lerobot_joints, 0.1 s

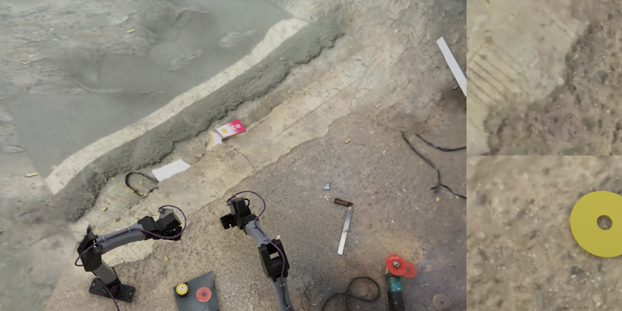R joints 37 128 98 -22 -2 -3, 456 -49 68, 48 40 -78, 65 -76 1, 92. L joints -46 84 69 -56 -24 -47, 269 214 156, 51 6 -86, 9 -100 -1, 92. Camera -558 -292 1995, 57 14 -81, 24 -97 0
{"right_j1.pos": 37.0, "right_j2.pos": 127.8, "right_j3.pos": 98.3, "right_j4.pos": -21.7, "right_j5.pos": -2.0, "right_j6.pos": -3.4, "right_grip.pos": 99, "left_j1.pos": -46.2, "left_j2.pos": 84.0, "left_j3.pos": 69.5, "left_j4.pos": -55.9, "left_j5.pos": -23.9, "left_j6.pos": -47.3, "left_grip.pos": 99}

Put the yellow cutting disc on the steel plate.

{"right_j1.pos": 35.2, "right_j2.pos": 133.9, "right_j3.pos": 107.7, "right_j4.pos": -26.5, "right_j5.pos": 0.6, "right_j6.pos": -0.9, "right_grip.pos": 100, "left_j1.pos": -46.2, "left_j2.pos": 84.0, "left_j3.pos": 69.5, "left_j4.pos": -55.9, "left_j5.pos": -23.9, "left_j6.pos": -47.3, "left_grip.pos": 100}
